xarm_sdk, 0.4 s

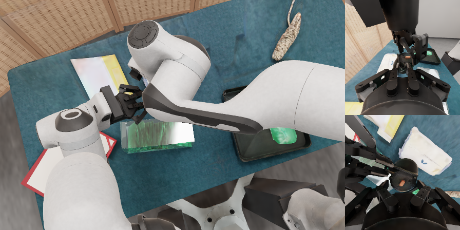R 507 78 192, -16 -14 -98, 65 -76 1, 85. L 517 149 198, 13 -91 -40, -99 -15 1, 20. Camera 284 155 1022, 19 -6 -98, -32 -95 0
right.set_servo_cartesian([507.1, 77.8, 191.6, 179.6, 12.3, 40.5])
right.set_gripper_position(849)
left.set_servo_cartesian([516.7, 148.5, 198.4, 179.2, -66.6, -80.8])
left.set_gripper_position(195)

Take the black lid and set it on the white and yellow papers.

right.set_servo_cartesian([507.9, 78.7, 220.9, 179.9, 12.3, 40.8])
right.set_gripper_position(850)
left.set_servo_cartesian([516.0, 148.1, 203.2, 178.9, -67.1, -80.9])
left.set_gripper_position(0)
